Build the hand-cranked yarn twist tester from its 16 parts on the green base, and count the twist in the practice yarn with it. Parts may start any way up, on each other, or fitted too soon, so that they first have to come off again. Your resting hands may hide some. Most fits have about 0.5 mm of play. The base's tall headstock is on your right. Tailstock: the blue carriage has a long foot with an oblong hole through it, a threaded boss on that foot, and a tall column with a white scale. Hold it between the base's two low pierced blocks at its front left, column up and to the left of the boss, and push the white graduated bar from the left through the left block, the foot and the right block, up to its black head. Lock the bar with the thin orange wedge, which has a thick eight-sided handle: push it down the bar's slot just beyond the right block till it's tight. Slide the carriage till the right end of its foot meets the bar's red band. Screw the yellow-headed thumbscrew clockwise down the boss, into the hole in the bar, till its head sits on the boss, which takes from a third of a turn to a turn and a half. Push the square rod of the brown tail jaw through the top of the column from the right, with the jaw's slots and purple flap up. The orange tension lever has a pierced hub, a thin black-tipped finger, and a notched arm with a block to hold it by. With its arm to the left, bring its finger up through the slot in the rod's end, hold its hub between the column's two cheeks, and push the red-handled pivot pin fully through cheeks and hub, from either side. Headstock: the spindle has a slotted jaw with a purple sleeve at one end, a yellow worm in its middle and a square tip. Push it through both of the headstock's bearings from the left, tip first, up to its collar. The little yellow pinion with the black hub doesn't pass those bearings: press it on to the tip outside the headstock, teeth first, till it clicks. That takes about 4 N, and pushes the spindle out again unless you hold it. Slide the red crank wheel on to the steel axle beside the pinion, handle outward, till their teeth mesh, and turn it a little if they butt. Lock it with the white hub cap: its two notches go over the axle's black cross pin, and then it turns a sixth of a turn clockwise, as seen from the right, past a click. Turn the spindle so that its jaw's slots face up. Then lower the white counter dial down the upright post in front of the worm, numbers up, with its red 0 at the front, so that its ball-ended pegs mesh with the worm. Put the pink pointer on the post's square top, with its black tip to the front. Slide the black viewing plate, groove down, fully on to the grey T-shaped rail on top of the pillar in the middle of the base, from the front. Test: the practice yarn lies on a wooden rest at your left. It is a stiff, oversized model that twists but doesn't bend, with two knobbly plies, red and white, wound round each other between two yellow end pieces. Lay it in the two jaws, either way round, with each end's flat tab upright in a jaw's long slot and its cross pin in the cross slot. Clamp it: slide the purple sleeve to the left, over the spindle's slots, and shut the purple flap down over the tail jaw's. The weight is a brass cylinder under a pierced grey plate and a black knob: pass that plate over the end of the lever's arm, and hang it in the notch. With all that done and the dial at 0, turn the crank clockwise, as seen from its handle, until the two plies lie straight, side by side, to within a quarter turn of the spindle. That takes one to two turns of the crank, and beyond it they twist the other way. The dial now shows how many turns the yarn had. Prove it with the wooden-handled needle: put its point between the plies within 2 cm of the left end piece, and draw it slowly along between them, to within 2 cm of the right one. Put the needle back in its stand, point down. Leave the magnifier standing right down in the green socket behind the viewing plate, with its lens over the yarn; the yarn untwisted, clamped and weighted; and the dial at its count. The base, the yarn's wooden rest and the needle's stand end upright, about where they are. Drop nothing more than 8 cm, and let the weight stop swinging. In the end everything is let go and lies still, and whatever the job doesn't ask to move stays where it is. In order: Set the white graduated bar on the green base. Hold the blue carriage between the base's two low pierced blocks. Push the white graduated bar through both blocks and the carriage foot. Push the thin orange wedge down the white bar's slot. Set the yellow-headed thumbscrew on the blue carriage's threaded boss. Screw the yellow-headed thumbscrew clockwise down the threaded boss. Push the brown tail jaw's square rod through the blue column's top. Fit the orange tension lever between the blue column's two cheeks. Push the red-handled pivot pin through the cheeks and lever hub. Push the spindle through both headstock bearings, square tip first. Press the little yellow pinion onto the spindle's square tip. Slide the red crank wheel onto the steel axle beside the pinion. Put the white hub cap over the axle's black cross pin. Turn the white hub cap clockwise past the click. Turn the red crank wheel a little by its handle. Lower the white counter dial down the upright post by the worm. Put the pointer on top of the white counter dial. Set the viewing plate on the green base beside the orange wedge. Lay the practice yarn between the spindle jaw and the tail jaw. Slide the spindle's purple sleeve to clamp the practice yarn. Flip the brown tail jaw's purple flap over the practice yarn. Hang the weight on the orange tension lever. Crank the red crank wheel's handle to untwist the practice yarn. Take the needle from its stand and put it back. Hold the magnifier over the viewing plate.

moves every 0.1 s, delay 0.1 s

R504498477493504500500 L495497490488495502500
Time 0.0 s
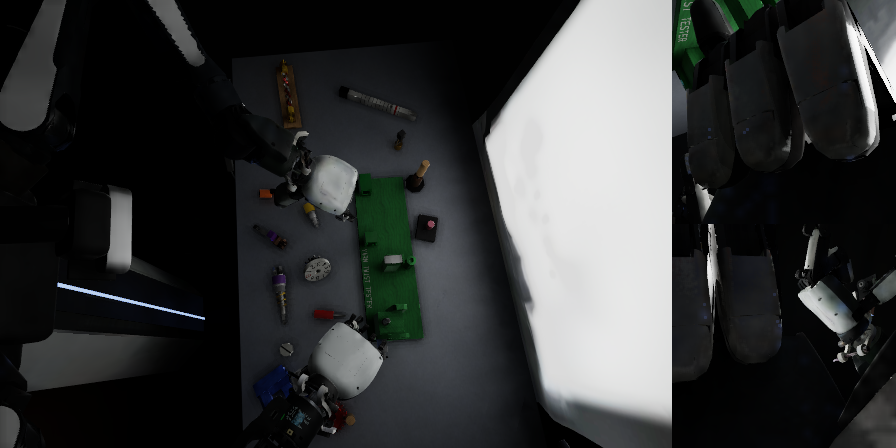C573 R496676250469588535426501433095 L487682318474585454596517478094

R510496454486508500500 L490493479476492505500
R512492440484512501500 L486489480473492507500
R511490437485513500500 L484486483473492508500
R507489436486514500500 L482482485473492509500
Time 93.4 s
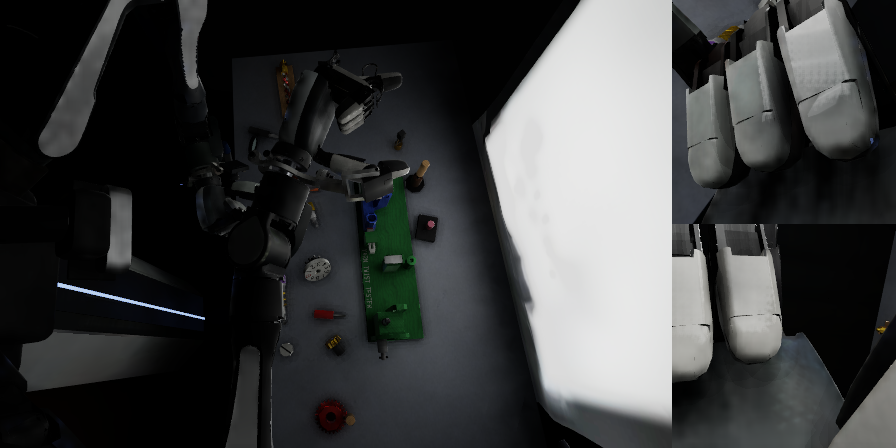C573 R516606321586544525510534406089 L466682311586550493479522405016

R481428482516501491500 L501480469512516474490
R479430477517500491500 L497483471512516474490
R477431473517500491500 L496484472511516473490
R477435466518502493500 L495487474511515473490
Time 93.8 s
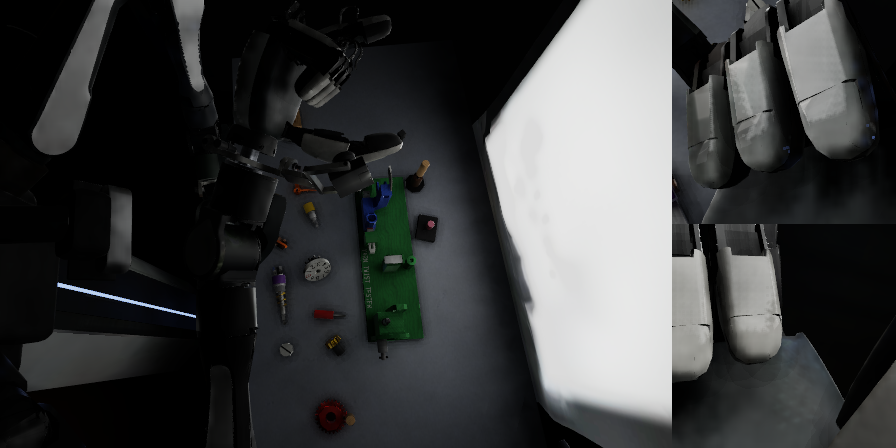C573 R508579315591527533515551415089 L466674299596517477471547417016

R476438461519502494500 L494489475511515474490
R478447451521503497500 L493492476512515474490
R482455443522504501500 L492493478512515473490
R500486438520508511500 L493496481512514473490
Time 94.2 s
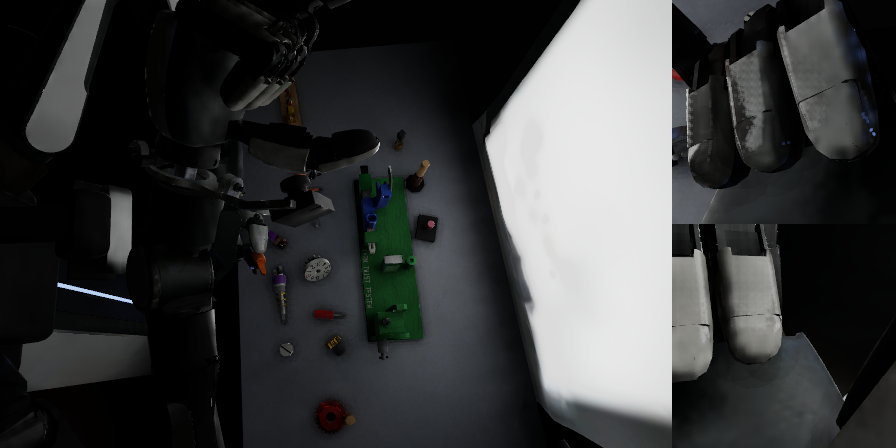C573 R500558301593514535516570430089 L463670289589486456477570432016

R515513437517511519500 L493498482512514472490
R527540453507512522500 L495501485512513473490
R531552467500511521500 L496503486512513473490
R531561482494509521500 L497506488512513473490
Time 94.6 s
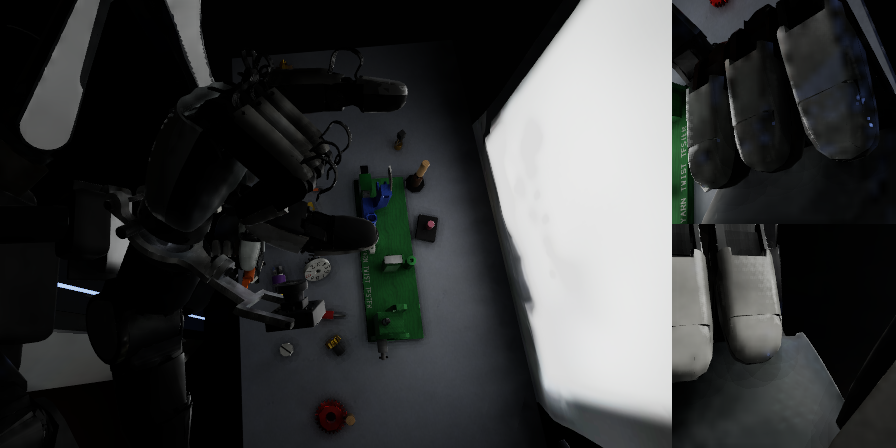C573 R505565282591531527489581443089 L460670282567464435497586449016

R531565488490508520500 L499508490513513473490
R528567492488507519500 L502510492514512473490
R526568492487506519500 L505511493514512472490
R523570491486506518500 L509512496514511473490
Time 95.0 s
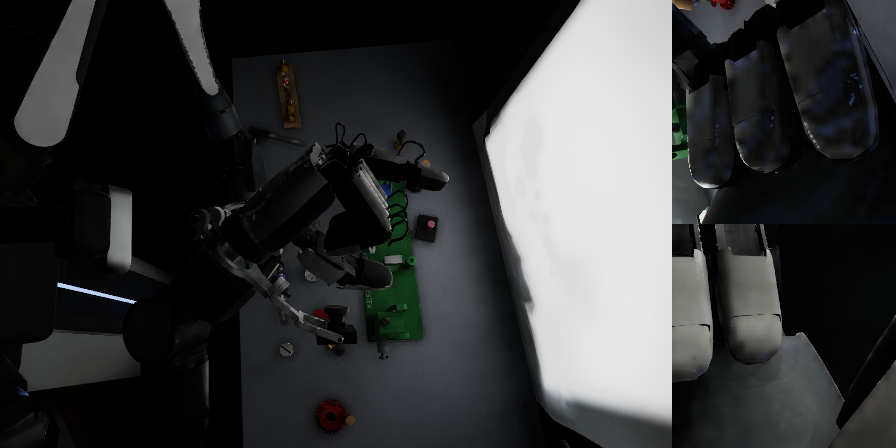C573 R515590279580558514464566434089 L458673278537458417523590464016

R521570489486505517500 L512512498515511473490
R517571488485505518500 L517513501516510473490
R515572486485505518500 L520513503516509473490
R511571484485504517500 L525512506517508474490
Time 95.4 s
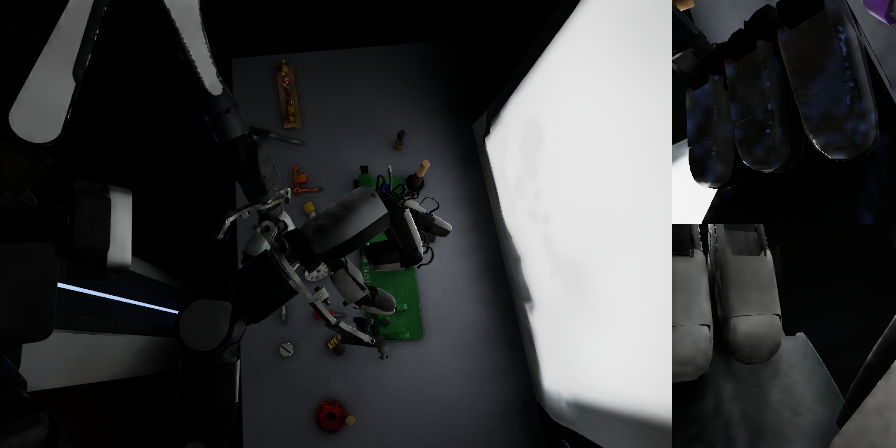C573 R522617275564577496446541426089 L463678278508469405553582477016

R507571482485503517500 L527511508518508473490
R503571479485503517500 L534508510518506475490
R502570476485503517500 L536507512519507474490
R499570473485503517500 L542503514519504475490
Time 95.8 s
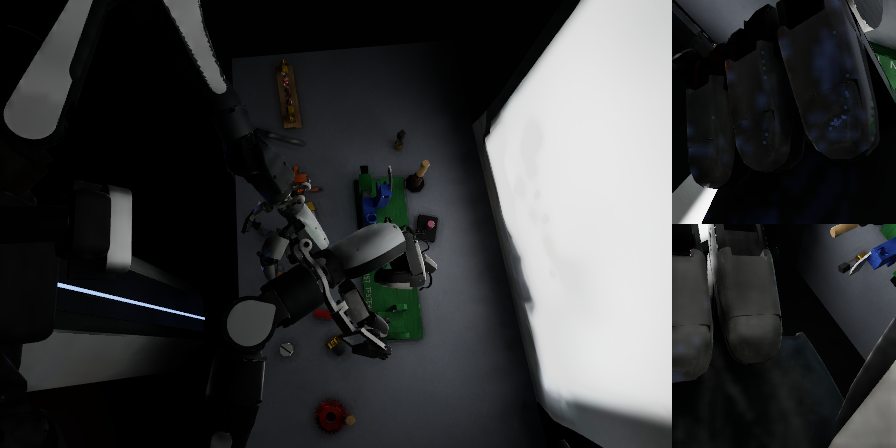C573 R523644269544587477438512423089 L473683282488497401578562488016

R496568471485503516500 L544501517520503474490
R497543481491503510500 L547497520521502475490
R500517491496502504500 L549494522522502476490
R502501499 L552488524522499477490
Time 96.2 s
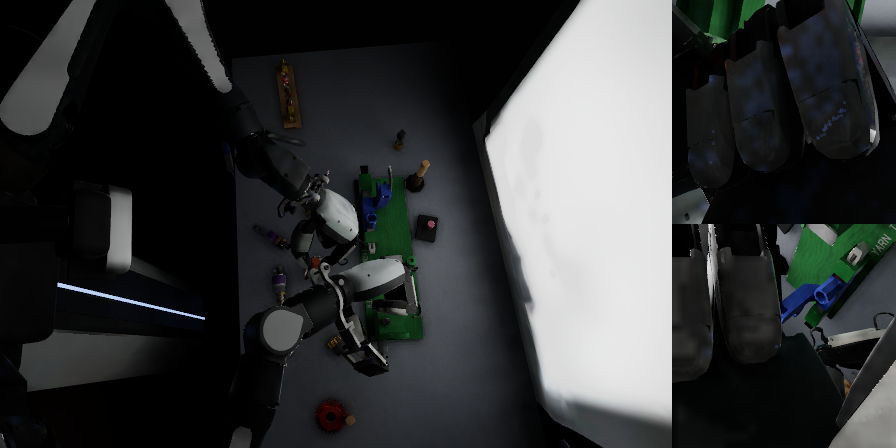C573 R521665260527589462435487425089 L490684290486531406594533497016

L554485527523498477490
L554487527524496480490
L553490526523495482490
L535510510514497491490
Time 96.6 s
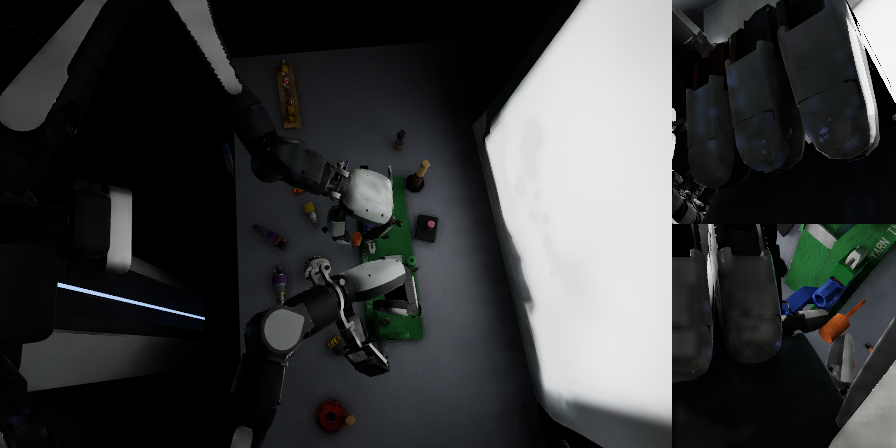C573 R522665260527588461435487425089 L513679303505567426600500507016

L517530496506499500490
L504527493502500503490
L500512495
L501501497
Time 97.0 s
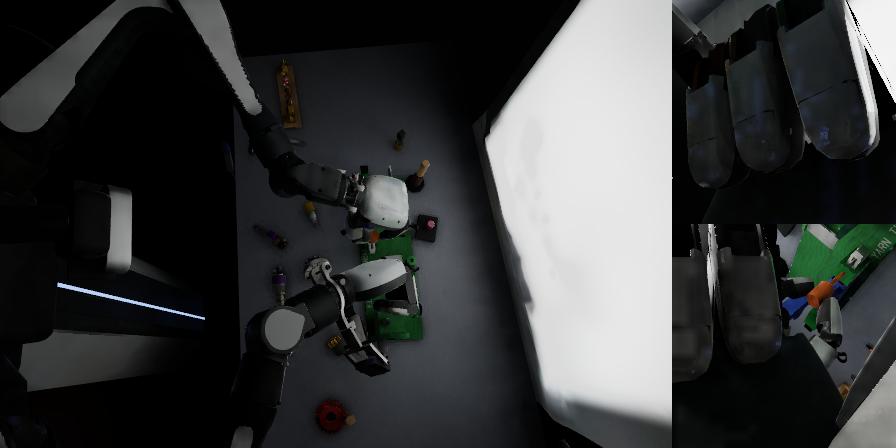C573 R522665260527588462435487425089 L517686302506571430600499507016

hold
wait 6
L501501499499500501490
L501502497
L501504497
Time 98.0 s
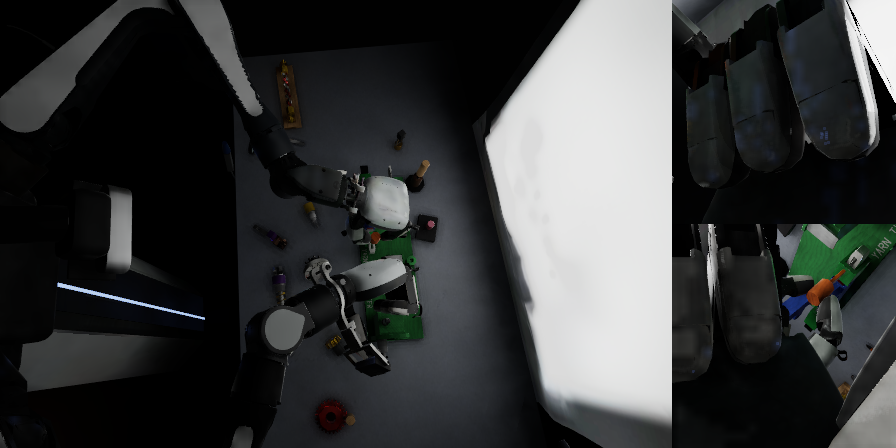C573 R522665260527588462435487425089 L518687302506571430600499508016

L500506496
L499504498
L499503499
hold
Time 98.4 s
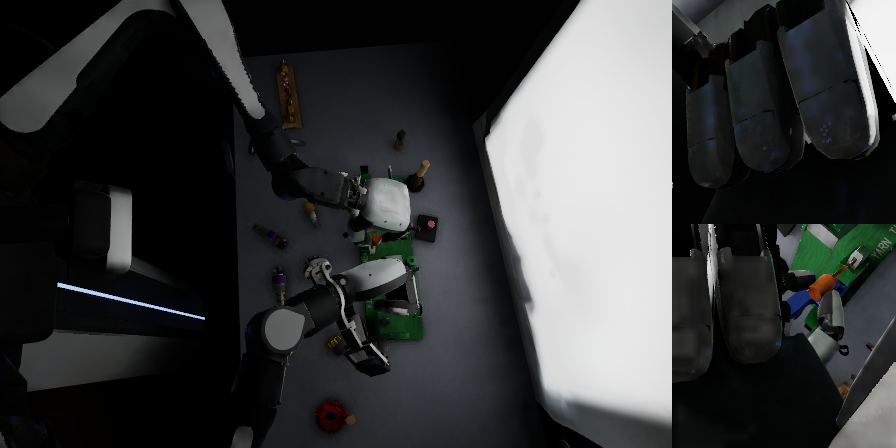C573 R522665260527588462435487425089 L518688302506570429600499508016

hold
L498501499
L499501499
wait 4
L498502499
L497503498
L498503498
hold
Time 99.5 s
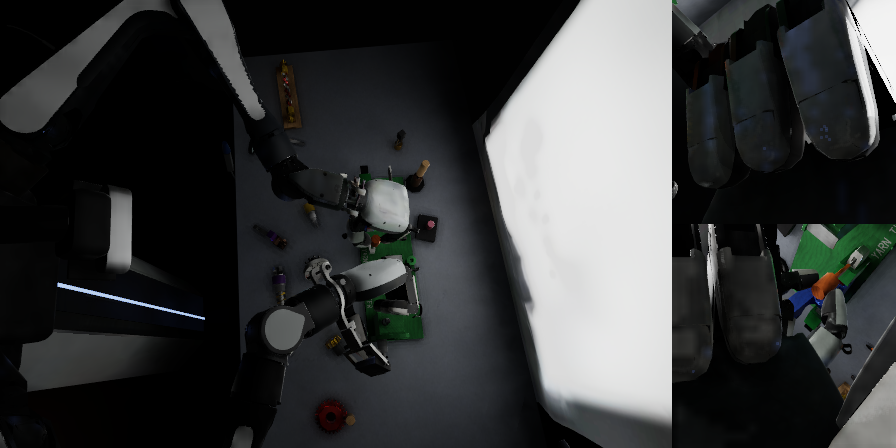C573 R522665260527588462435487425089 L518689301506570429600499508016

hold
hold
hold
L500502500
L500504500
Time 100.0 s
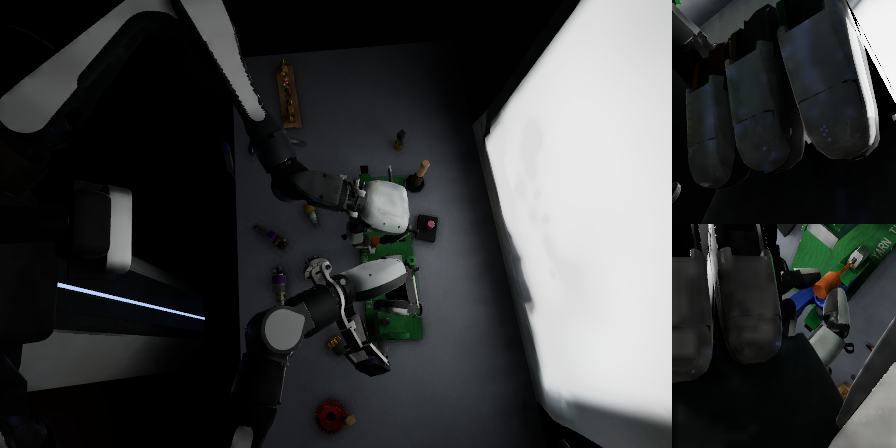C573 R522665260527588462435487425089 L517689301506570429600499507016

L500506500
L500506500
L500506501
L500506501
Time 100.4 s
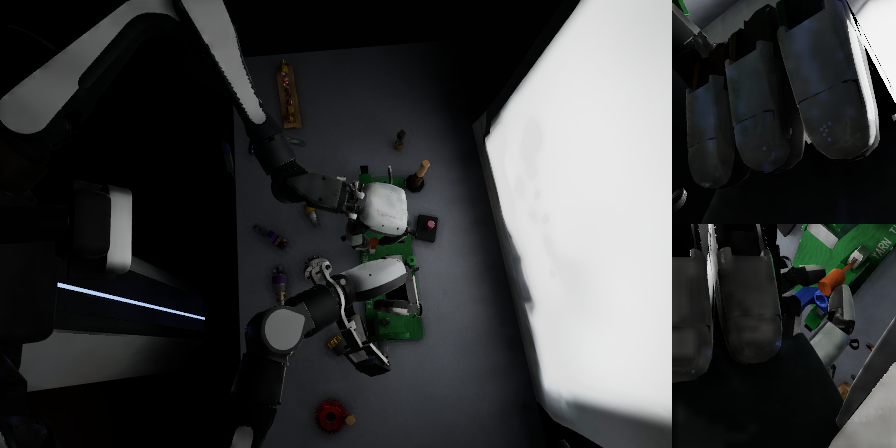C573 R522665260527588462435487425089 L517691301506570429600499507016

L500507500
L500508500
L500507500
L500507499
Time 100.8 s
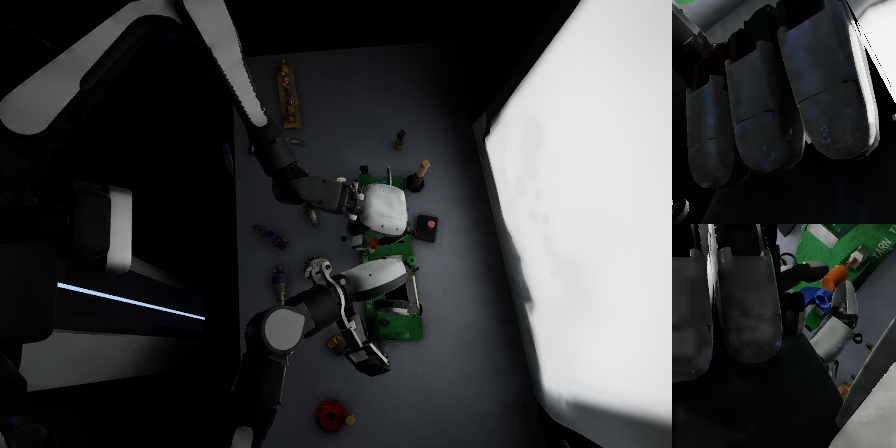C573 R522665260527588462435487425089 L517693301506570429600499508016

L500507499
L499507498
L499507498
L499507498
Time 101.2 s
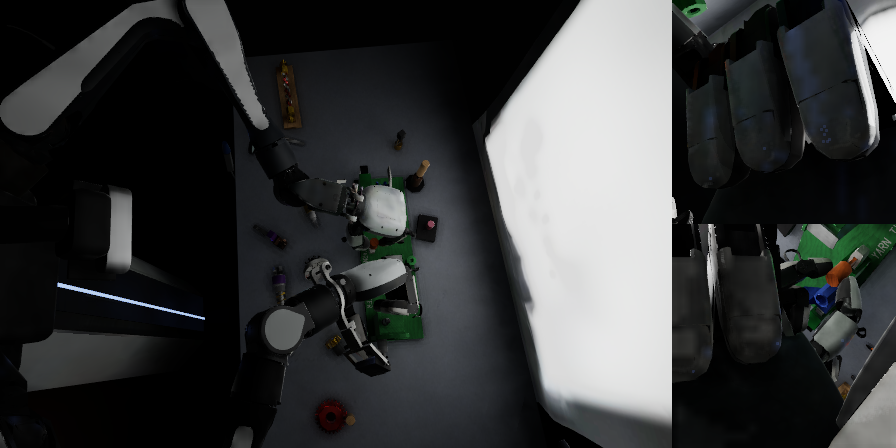C573 R522665260527588462435487425089 L518696301507571429600499508016

L499506497
L499507497
L499507497
L499507497
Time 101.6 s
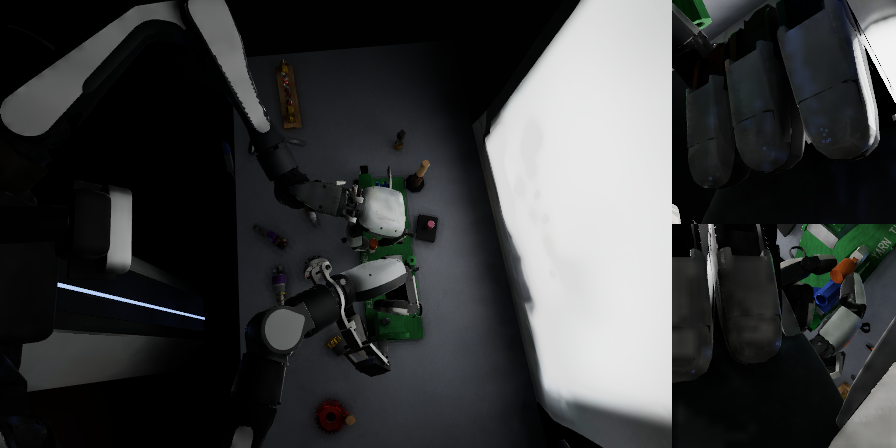C573 R522665260527588462435487425089 L518698302507571430600499508016

L499504496
L500500500500500500490
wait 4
L500502500
hold
hold
hold
L499506500
L498507501
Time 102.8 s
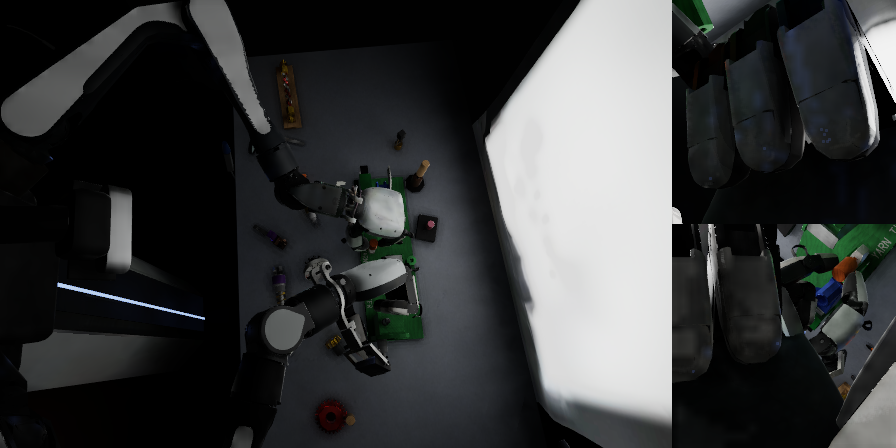C573 R522665260527588462435487425089 L518699302507570429600498509016

L496507502501500502490
L494506502502500503490
L494506502
L495507502
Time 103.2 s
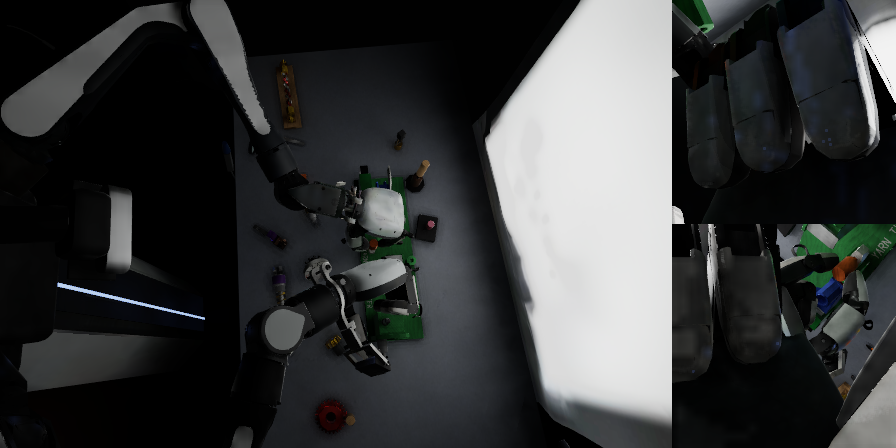C573 R522665260527588462435487425089 L518699302507571430600498508016

L495509502
L495510502
L495510502
L494510502
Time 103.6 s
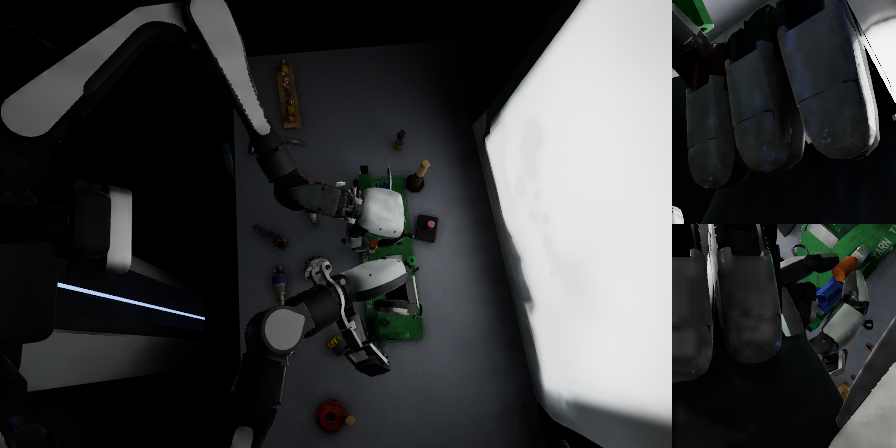C573 R522665260527588462435487425089 L518699302508571430600498508016

L493511502502499503490
L493511503502499504490
L493511502502500504490
L493511502501500503490
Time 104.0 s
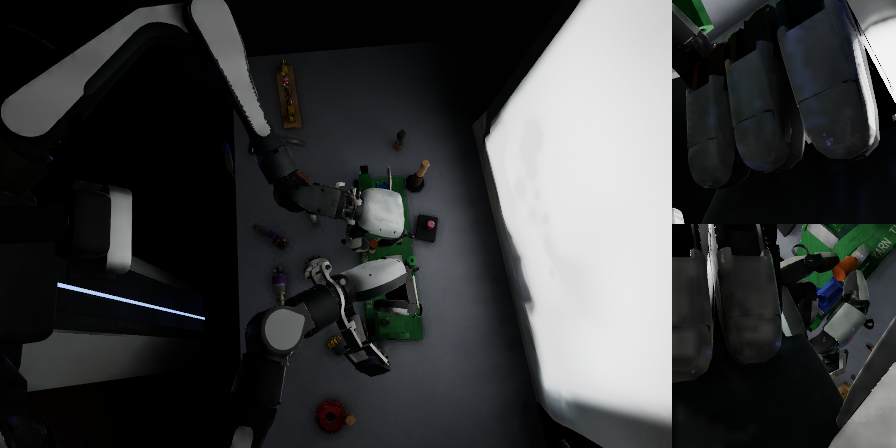C573 R522665260527588462435487425089 L518699302508571430600498509016

L493511502501500503490
L493512502501500503490
L500500500500500500490
hold
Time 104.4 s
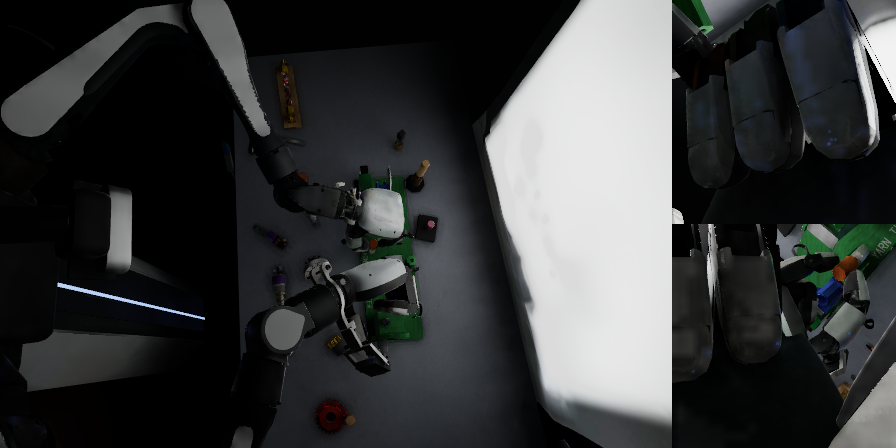C573 R522665260527588462435487425089 L518699302508571430600497509016

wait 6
L499501500500500500524
L499501500500500500524
L499501500500500500516
L502498500500500500511
L502497500500500499508
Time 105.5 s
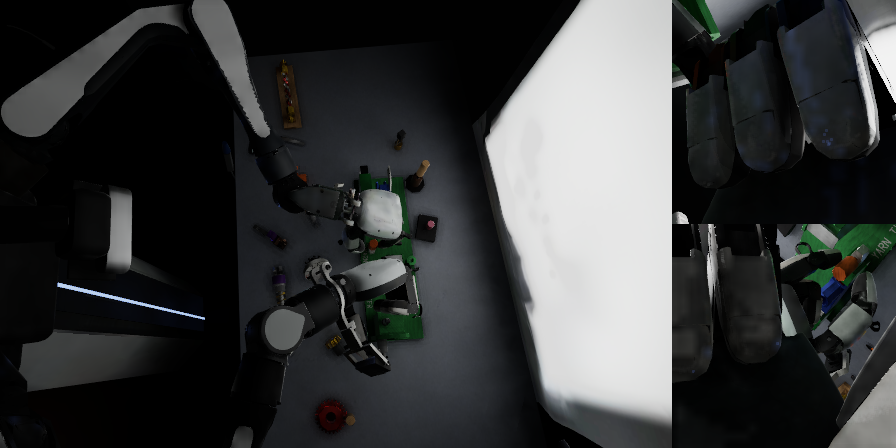C573 R522665260527588462435487425089 L517700302507572431600499509027

L502498500500499499506
L501498500500500499505
L501499500
hold
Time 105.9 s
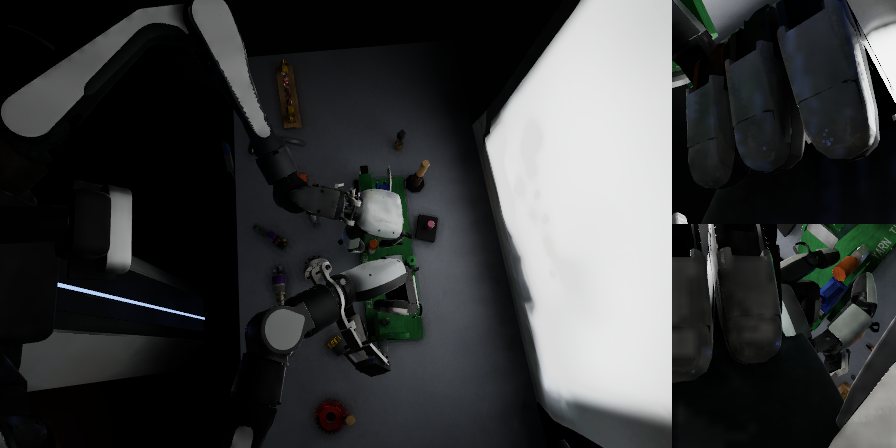C573 R522665260527588462435487425089 L517700302508572431600498509030

hold
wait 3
L499488506
L499476512
L487473526499496500516
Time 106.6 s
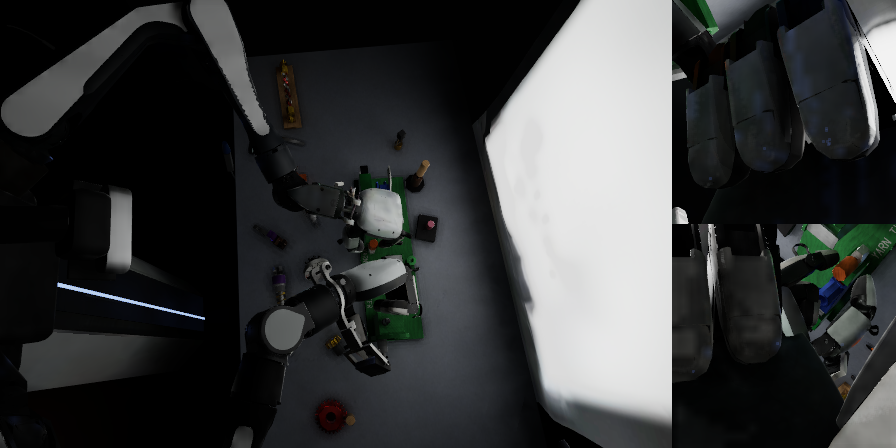C573 R522665260527588462435487425089 L517698302507572430600499508030

L475477537498493500516
L458494546498489500512
L449507549498487500508
L443517549500486501506
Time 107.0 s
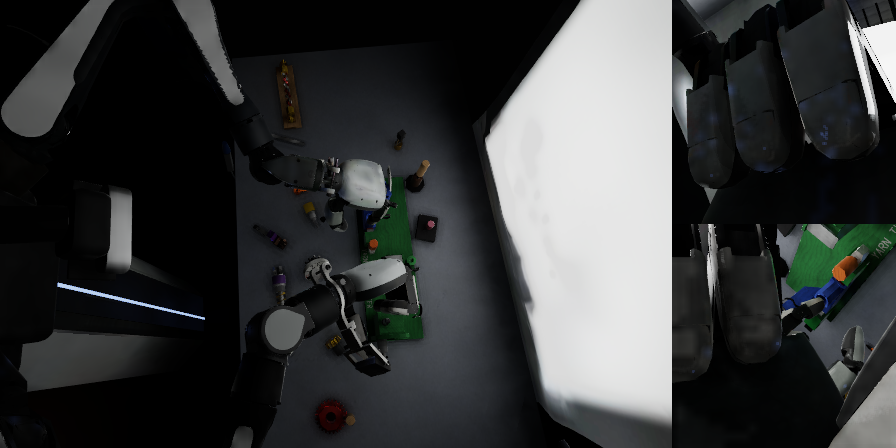C573 R522665260527588462435487425089 L506691314515567428598498519040

L443520546500487501505
L446527540500488500500
L448534536500488500500
L467523521501493501500
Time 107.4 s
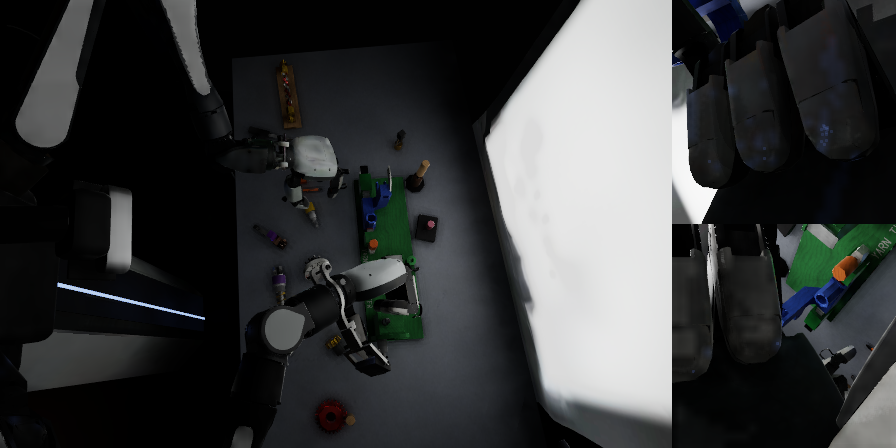C573 R522665260527588462435487425089 L486700330530564429593498537042

L485511506502499502500
L499500497
hold
hold
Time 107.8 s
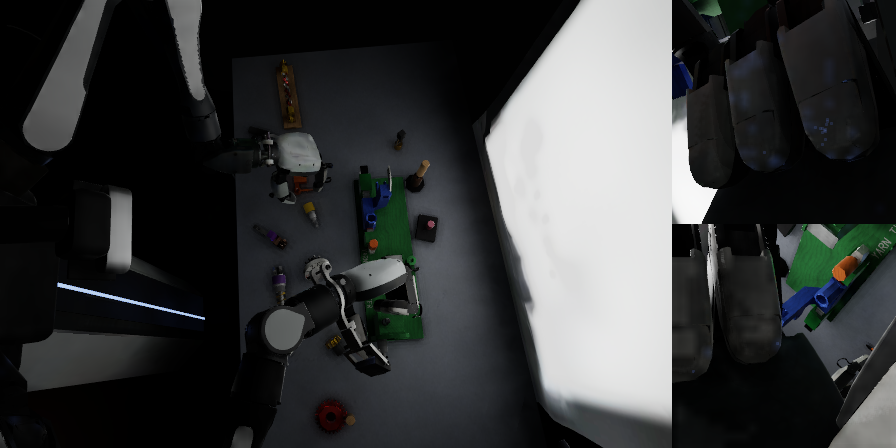C573 R522665260527588462435487425089 L480704334531565431591499541042

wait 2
L501506497
L502511495
L502512493
L502508496
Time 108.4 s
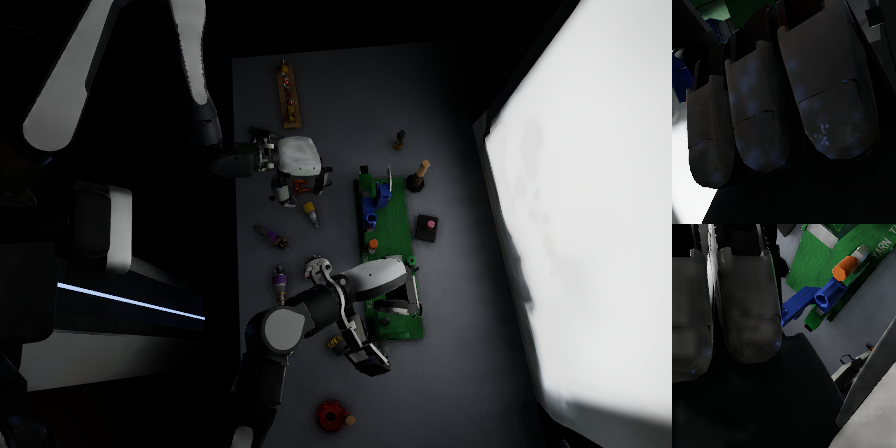C573 R522665260527588462435487425089 L480707332531565431591499540042

L503507497
L502507498
L502507497
L502507497
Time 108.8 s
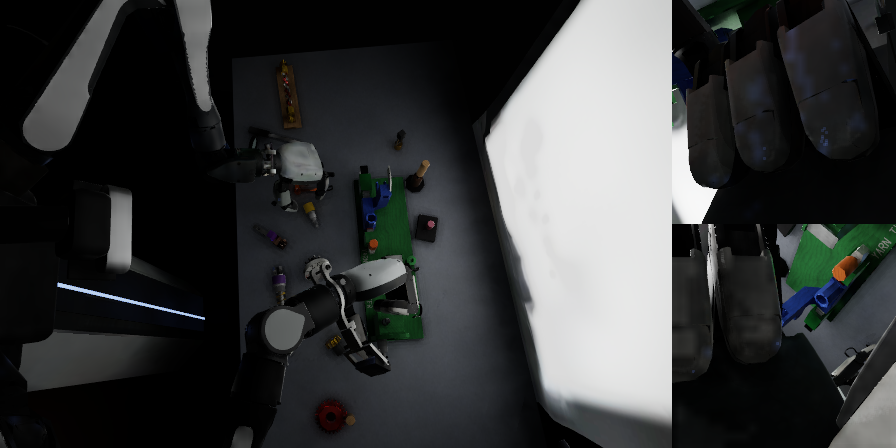C573 R522665260527588462435487425089 L481709331531565431592499540042

L502507498
L502506498
L501503500
hold
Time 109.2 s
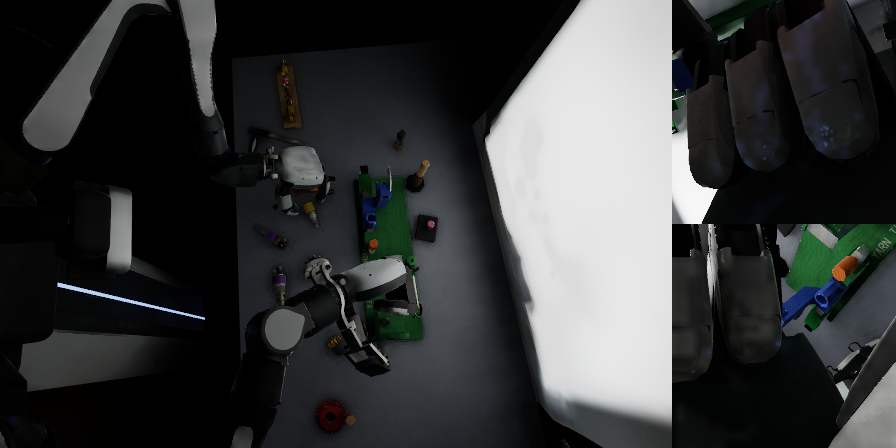C573 R522665260527588462435487425089 L481711329531565431592500540042

hold
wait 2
L501502500
L502505498
L501506498
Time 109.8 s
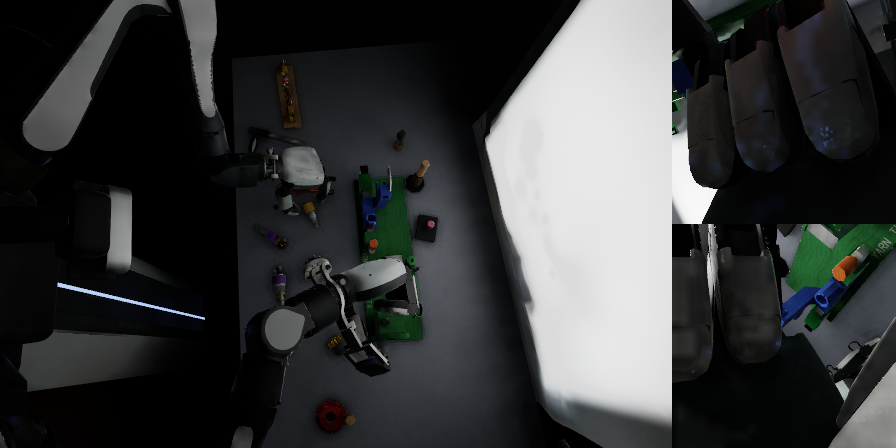C573 R522665260527588462435487425089 L482712330531565431591499540042

L500506497
L500500500
hold
hold
